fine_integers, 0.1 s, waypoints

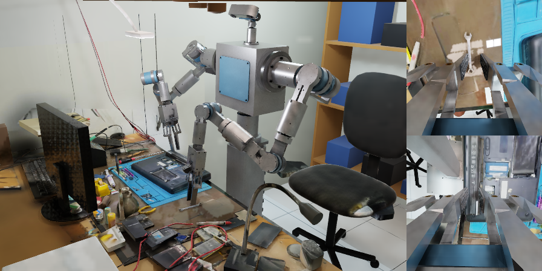R 252 -239 91, -3 28 -96, 99 11 0, 23. L 399 139 31, 14 -1 -99, -17 -99 -1, 26. Camera 1094 1239 773, -53 -78 -34, -83 56 0
25153,-23887,9125,-19489,-21736,-2742,2278,39943,13929,3056,-31201,2615,-2148,2647

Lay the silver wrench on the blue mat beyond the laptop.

25160,-23875,9133,-19506,-21676,-2746,2420,40165,14714,2462,-31306,1649,-2271,2768
